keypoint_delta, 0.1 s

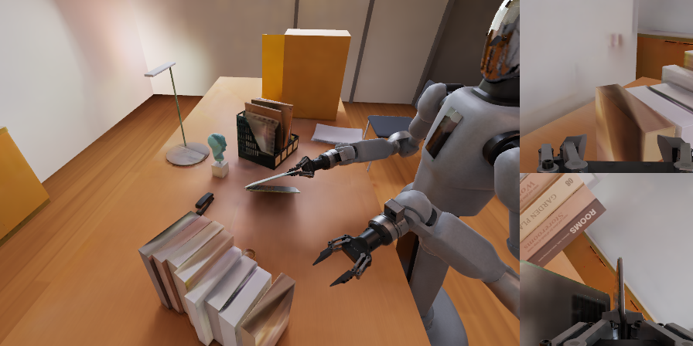R 105 627 838, -90 3 -43, -31 -75 59, 5. L 157 579 368, -85 25 -47, -48 0 88, 63. Camera 842, 0 60 80, 100 0 0

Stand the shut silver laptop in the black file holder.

R503483547498473502501485501 L509496496497498510497498500
